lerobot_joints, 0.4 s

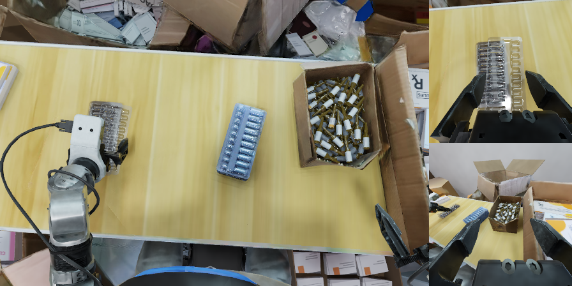R joints 19 -14 -70 -38 22 47 82, 159 -282 212, 89 37 -27, 36 -93 -11, 82. L joints -2 19 12 -33 1 76 -25, 268 215 44, 66 -8 -75, -11 -99 1, 65. Camera 113 -3 753, 22 1 -98, 4 -100 0
{"right_j1.pos": 18.7, "right_j2.pos": -14.1, "right_j3.pos": -70.0, "right_j4.pos": -38.0, "right_j5.pos": 22.1, "right_j6.pos": 47.4, "right_j7.pos": 82.1, "right_grip.pos": 100, "left_j1.pos": -2.5, "left_j2.pos": 19.1, "left_j3.pos": 12.4, "left_j4.pos": -33.0, "left_j5.pos": 1.1, "left_j6.pos": 76.4, "left_j7.pos": -25.2, "left_grip.pos": 79}

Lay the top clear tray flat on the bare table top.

{"right_j1.pos": 18.7, "right_j2.pos": -14.1, "right_j3.pos": -70.0, "right_j4.pos": -38.0, "right_j5.pos": 22.1, "right_j6.pos": 47.4, "right_j7.pos": 82.1, "right_grip.pos": 100, "left_j1.pos": 3.3, "left_j2.pos": 13.8, "left_j3.pos": -2.5, "left_j4.pos": -42.7, "left_j5.pos": 4.1, "left_j6.pos": 77.7, "left_j7.pos": -18.8, "left_grip.pos": 66}
